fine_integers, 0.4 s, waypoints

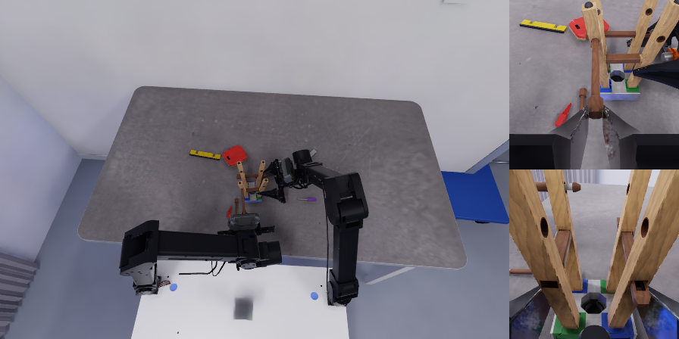R 353 -36 68, -16 95 -26, 99 16 -1, 65. L 206 7 129, 85 14 -51, 15 -99 -1, 12. Camera -108 -41 973, 50 3 -86, 5 -100 0
35328,-3620,6786,-12664,-14828,-9637,6521,20610,726,12900,-26523,-1924,-15028,1213

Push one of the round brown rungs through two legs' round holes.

35323,-3620,6792,-12663,-14818,-9630,2465,21032,764,12893,-26529,-1821,-15053,0
